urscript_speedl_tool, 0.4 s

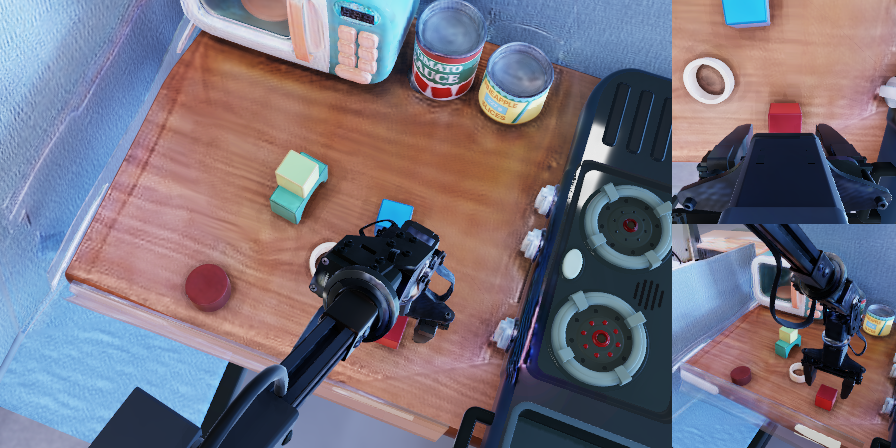R 47 727 190, 1 100 0, 94 -1 -35, 55. Camera 781, 0 94 35, 100 0 0

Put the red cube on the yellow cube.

speedl(in_tool([0.001, 0.001, 0.057, 0.00, 0.01, 0.03]), a=5)
rq_move(1)
